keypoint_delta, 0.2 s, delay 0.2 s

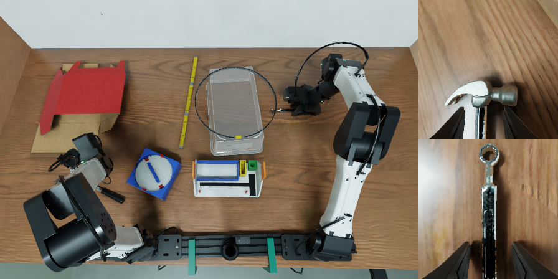R 303 806 438, -42 91 0, 1 1 100, 35. L -429 792 178, -65 76 -2, 37 34 87, 33. Camera 820, -2 93 37, 100 2 0

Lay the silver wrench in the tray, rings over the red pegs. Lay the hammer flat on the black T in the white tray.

R497497498501500503502500494 L504508492506504493507506503
